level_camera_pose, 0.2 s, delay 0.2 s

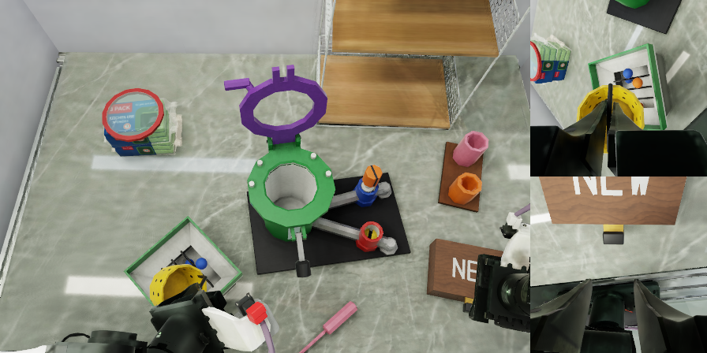R 345 762 110, 5 97 23, 98 0 -20, 44. L -115 643 122, 31 62 72, 41 60 -69, 5. Camera 869, -3 90 43, 100 3 0
R586690278505597523598500480044 L471661281531562572541560431005

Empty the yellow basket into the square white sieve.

R586690277505597524598500480044 L482664275557552564561526425000
